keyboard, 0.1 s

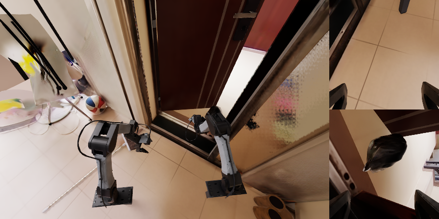R 327 973 638, 43 59 68, 53 -78 33, 76. L -126 878 374, 70 69 -18, -24 -2 -97, 85. Camera 1242, -1 78 63, 100 1 0

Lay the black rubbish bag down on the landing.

R> a1 r2 s1 z3
